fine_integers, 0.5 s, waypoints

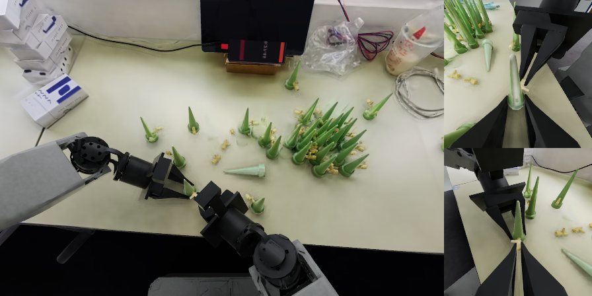R 376 16 31, 59 65 -48, 74 -68 -1, 8. L 399 47 13, -21 -83 -51, -97 25 -1, 28. Camera 263 -30 530, 43 -1 -91, -1 -100 0
37561,1573,3120,-21957,-9581,-12973,782,39910,4705,1332,13508,-17523,7759,2799

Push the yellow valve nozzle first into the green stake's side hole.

37540,1498,3138,-21936,-9618,-12972,4644,39855,4753,1365,13441,-17494,7755,0
